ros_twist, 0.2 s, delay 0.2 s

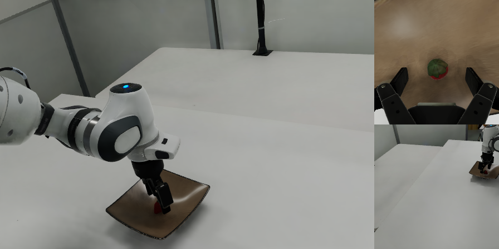R 527 -17 48, 0 0 -100, -40 -91 0, 87. Camera 47 -607 739, 63 57 -53, 58 -80 -17

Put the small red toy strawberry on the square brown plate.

twist: {linear: {x: 0.000, y: 0.000, z: 0.171}, angular: {x: 0.00, y: 0.00, z: 0.00}}
gripper: {position: 0.090}
